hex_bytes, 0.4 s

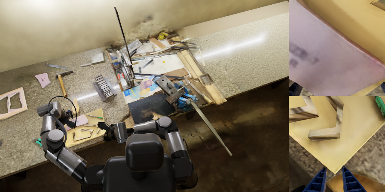R -287 1221 424, -54 79 28, 46 0 89, 21. L -581 1216 494, 3 100 3, -45 4 -89, 101. Camera 1255, -1 86 52, 100 1 0

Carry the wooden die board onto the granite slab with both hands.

87D7468A37F4803808D4D72B8AD8217EE76D809011
